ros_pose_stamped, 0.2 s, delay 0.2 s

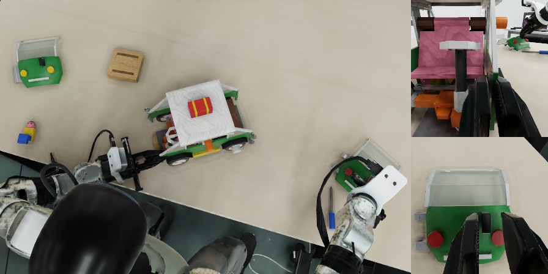R 344 -411 63, 68 -33 -65, -42 -91 1, 21. L 230 44 77, 60 -80 11, -80 -60 0, 6. Camera 55 -128 928, 28 11 -95, 36 -93 0
right_pose: {position: {x: 0.3438, y: -0.4109, z: 0.0626}, orientation: {x: 0.888, y: -0.194, z: 0.407, w: 0.096}}
right_gripper: {position: 0.0211}
left_pose: {position: {x: 0.2305, y: 0.0437, z: 0.0771}, orientation: {x: 0.598, y: -0.300, z: 0.665, w: 0.333}}
left_gripper: {position: 0.0060}

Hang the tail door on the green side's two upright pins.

right_pose: {position: {x: 0.3463, y: -0.4107, z: 0.0556}, orientation: {x: 0.890, y: -0.189, z: 0.403, w: 0.096}}
right_gripper: {position: 0.0000}
left_pose: {position: {x: 0.2306, y: 0.0437, z: 0.0771}, orientation: {x: 0.597, y: -0.299, z: 0.666, w: 0.333}}
left_gripper: {position: 0.0000}
